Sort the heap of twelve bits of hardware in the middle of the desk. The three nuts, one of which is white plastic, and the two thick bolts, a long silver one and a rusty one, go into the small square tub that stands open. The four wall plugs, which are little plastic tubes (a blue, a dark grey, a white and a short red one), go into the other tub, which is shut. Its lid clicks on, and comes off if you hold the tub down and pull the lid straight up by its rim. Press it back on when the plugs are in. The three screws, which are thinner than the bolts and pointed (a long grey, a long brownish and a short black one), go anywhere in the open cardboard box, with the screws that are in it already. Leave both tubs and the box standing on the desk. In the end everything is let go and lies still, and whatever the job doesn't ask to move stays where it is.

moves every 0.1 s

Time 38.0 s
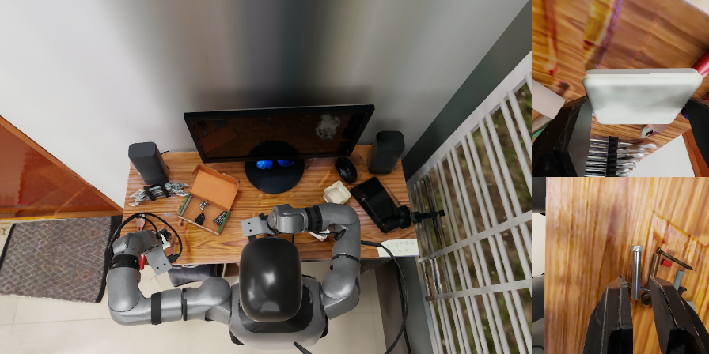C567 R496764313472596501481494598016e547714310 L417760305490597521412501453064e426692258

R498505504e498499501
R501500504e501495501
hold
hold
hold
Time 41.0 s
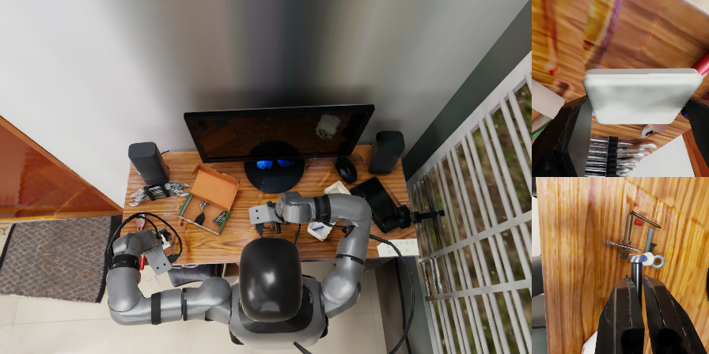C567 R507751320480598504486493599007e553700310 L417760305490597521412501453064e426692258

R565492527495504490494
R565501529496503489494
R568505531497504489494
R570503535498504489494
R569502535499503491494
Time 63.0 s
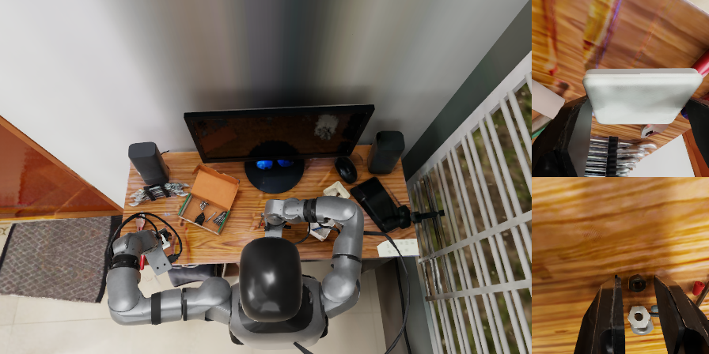C567 R506772318500600498401500514023e548707311 L417760305490597521412500453064e426692258

R501499502501500500478
R500499502501500500478
R501499502501500500490
R501499502501500500490
R501499501500500499490
R503482502500502499490
R504464503500504500490
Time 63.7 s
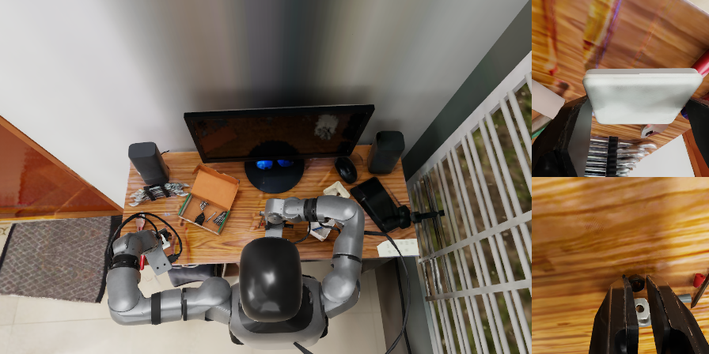C567 R506769320500600500401500515012e549705311 L417760305490597521412500453064e426692258

R514445507500514501490
R524437509499523501490
R543453517499532501490
R555472523499535501490
R566489529499537501490
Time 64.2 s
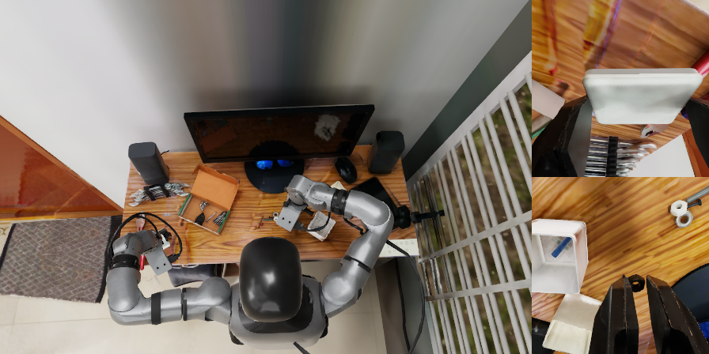C567 R524751328500600500416500554012e563695306 L417760305490597521412500453064e426692258

R569496532499537501490
R568499533500532501490
R567500534500527501490
R550507525500516501490
R534513517501507501490
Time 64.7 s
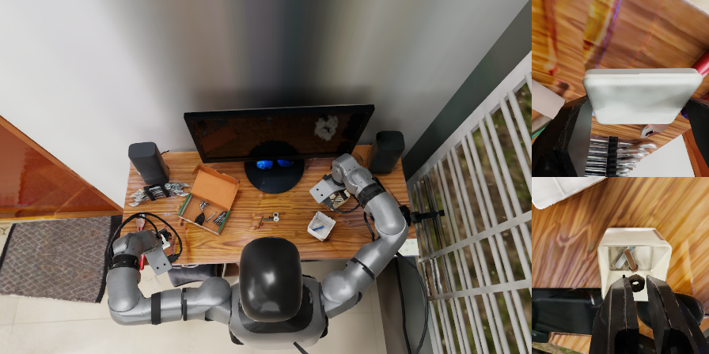C567 R551753342500600498445501583012e570696301 L417760305490597521412500453064e426692258

R515519508
R508522505
R504523503
R503522502
R503517502
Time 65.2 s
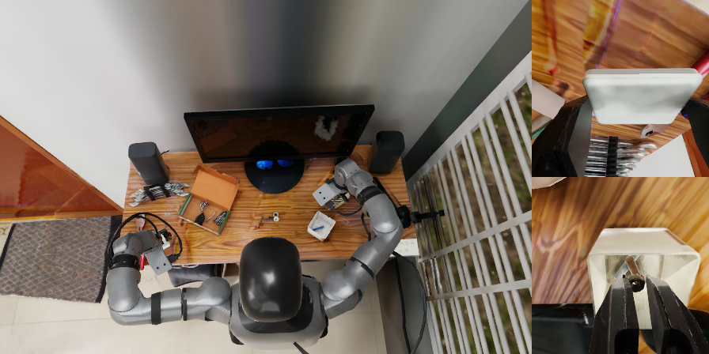C567 R553763343499600499444501583012e569702302 L417760305490597521412500453064e426692258

R503512502
R503505502
R503501502
R503499502
R503499501
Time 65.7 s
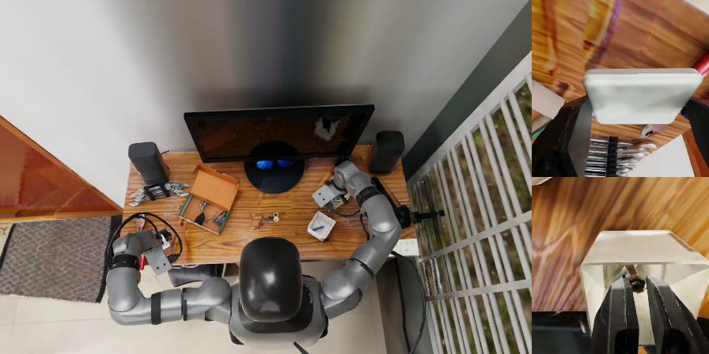C567 R553766343499600499445500583012e569703303 L417760305490597521412500453064e426692258

R502499501
R502499501
R502499501
R502499500
R503499500
R503499501
R503499501
R503499501
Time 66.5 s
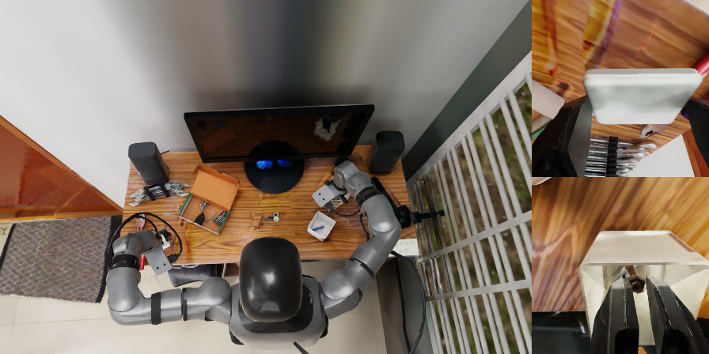C567 R553766343499600499445500583012e569703303 L417760305490597521412500453064e426692258

R502499500
R502499500
R503499501500501500514
R503498501500501500507
R503498501
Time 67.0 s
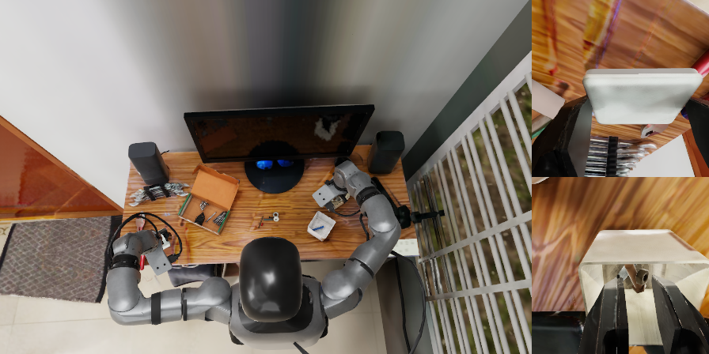C567 R553766343499600499445500583019e569703303 L417760305490597521412500453064e426692258

R502497501
R502483501
R502468501
R486454497501506502500
R469450492500510506500
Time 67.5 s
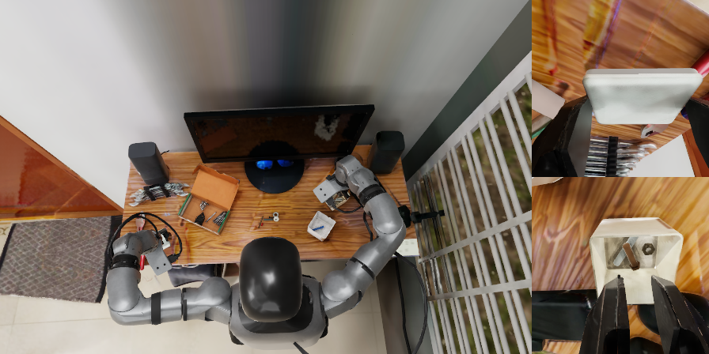C567 R552755343499600500447499585019e570698302 L417760305490597521412500453064e426692258

R447469484499516510500
R434489480498519512500
R428501478498522512500
R428501480499523512500
R431506481499524512500
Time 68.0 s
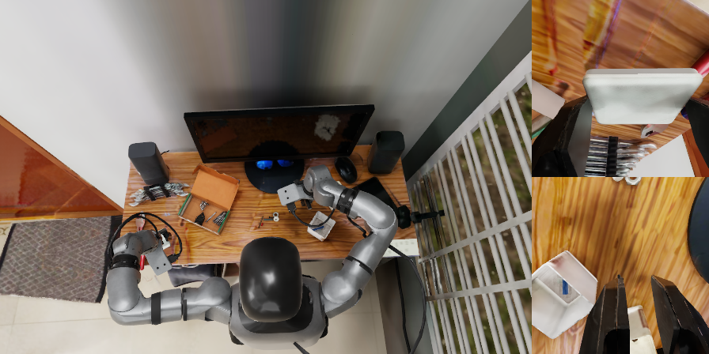C567 R522752333482598499473496596019e564698306 L417760305490597521412500453064e426692258

R433511482499524512500
R444521484499520509500
R455525489500518507500e467544506
R470522496501512504500e475535501
R480516502503507502500
